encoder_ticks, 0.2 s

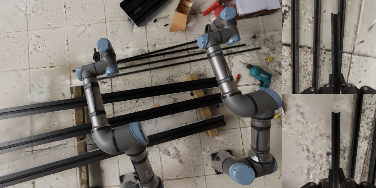R joints -88 -154 -32 -84 90 90, 877 -423 57, 0 1 -100, -100 -3 0, 14. L joints -86 -149 -42 -80 90 -88, 854 262 58, -1 0 -100, 100 3 -1, 14. Camera 487 147 1198, 9 -2 -100, -23 -97 0
1052,293,1684,1092,3075,3077,14,1071,352,1574,1142,3071,1051,14

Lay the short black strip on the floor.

1053,292,1686,1095,3070,3092,0,1071,300,1675,1092,3070,1064,0
